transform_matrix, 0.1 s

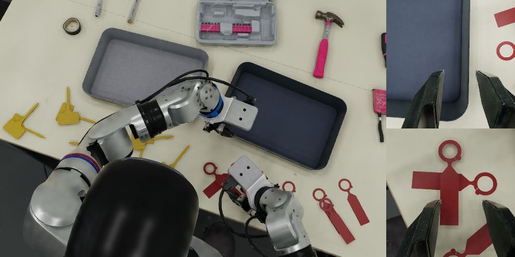R 197 -106 36, 27 52 -81, 87 -49 -2, 42. L 309 -67 68, 3 -53 -85, -99 11 -10, 33. Camera 15 -63 925, 29 9 -95, 30 -95 0
right matrix: 0.407 0.872 0.271 0.197 0.703 -0.488 0.517 -0.106 0.583 -0.019 -0.812 0.036; gripper: 0.042
left matrix: -0.148 -0.988 0.030 0.309 -0.839 0.110 -0.532 -0.067 0.523 -0.104 -0.846 0.068; gripper: 0.033

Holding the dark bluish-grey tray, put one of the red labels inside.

right matrix: 0.406 0.873 0.271 0.197 0.703 -0.488 0.517 -0.105 0.584 -0.019 -0.812 0.037; gripper: 0.041
left matrix: -0.150 -0.988 0.031 0.309 -0.839 0.110 -0.533 -0.067 0.523 -0.106 -0.845 0.069
